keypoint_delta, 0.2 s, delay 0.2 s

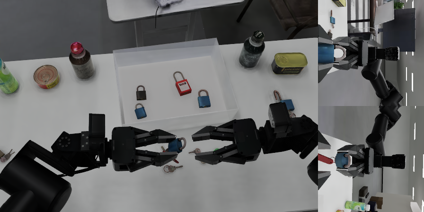R 89 643 254, -99 14 -9, -9 -3 100, 36. L 23 633 248, 99 9 8, 8 1 -100, 30. Camera 870, 0 88 48, 100 0 0

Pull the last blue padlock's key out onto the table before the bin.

R484575497502414497503416506 L511539501494427512496428487
